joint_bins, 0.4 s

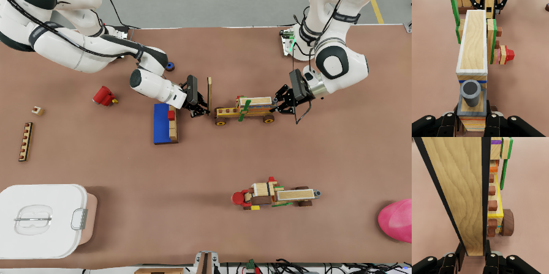R joints -7 53 51 -129 -23 191 -46, 363 14 58, -2 71 -70, 100 4 1, 31. L joints -25 4 9 -153 -85 138 148, 376 302 93, 5 -70 -71, -100 -6 -1, 32. Camera 830 28 933, -35 -2 -94, 0 100 -2

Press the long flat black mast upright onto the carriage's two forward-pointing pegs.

125 133 129 132 125 124 126 1 128 128 128 128 128 128 128 0
